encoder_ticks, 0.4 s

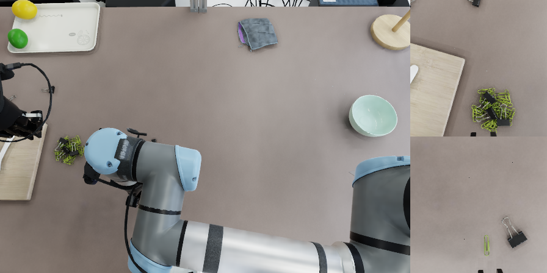R joints 15 -27 69 -90 101 3, 302 149 52, 0 0 -100, 97 -24 0, 18. L joints -48 -94 -114 -97 -121 -68, 422 427 143, 0 0 -100, 25 -97 0, 18. Camera 181 -11 785, 34 -1 -94, -1 -100 1
2220,1739,2838,1025,3201,2086,18,1507,977,755,942,667,1271,18

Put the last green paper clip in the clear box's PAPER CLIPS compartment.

2217,1768,2754,1082,3199,2090,18,1507,977,755,942,667,1271,18
